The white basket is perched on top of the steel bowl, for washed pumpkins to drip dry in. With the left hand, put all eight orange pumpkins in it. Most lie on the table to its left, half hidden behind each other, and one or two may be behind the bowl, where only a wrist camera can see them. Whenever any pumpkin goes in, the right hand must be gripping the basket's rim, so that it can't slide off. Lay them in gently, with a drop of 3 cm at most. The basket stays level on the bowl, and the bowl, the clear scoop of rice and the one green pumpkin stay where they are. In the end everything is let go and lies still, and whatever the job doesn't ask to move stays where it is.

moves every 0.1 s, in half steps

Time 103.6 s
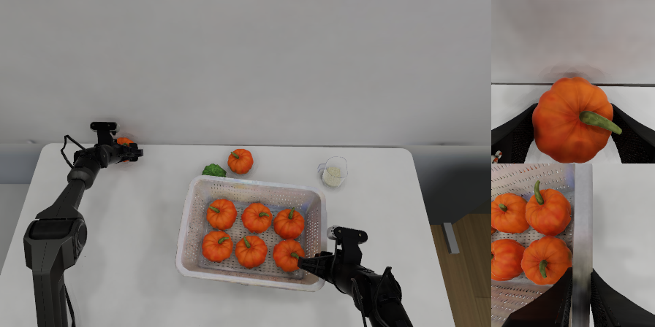C560 R545709309480584551595529489014 L411746406507579561600494497074

L504500499500500500460
L501474484
L502450469
L501452474
L500462490
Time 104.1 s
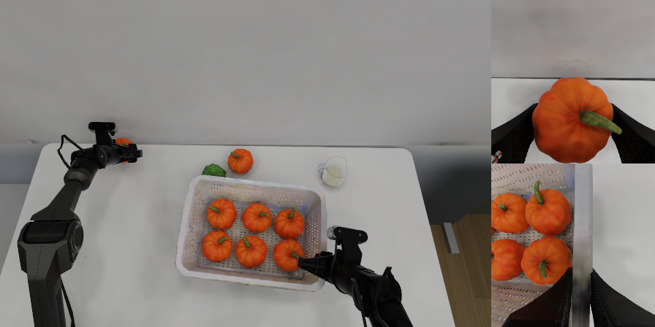C560 R545709309480584551595529489014 L412741402507579561600494497074

L500480497
L499494496
L499494496
L500494497
L499492498
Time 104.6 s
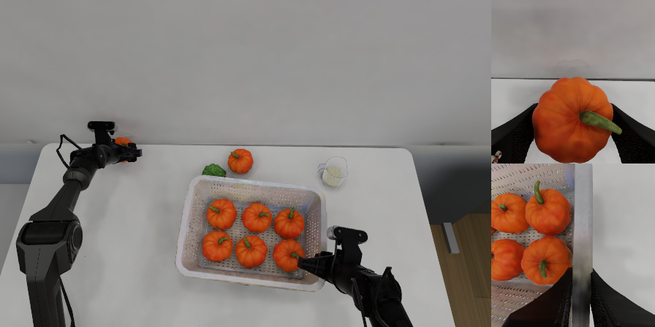C560 R545709309480584551595529489014 L412740402507579561600494497074

L500494500
hold
hold
hold
L502462496
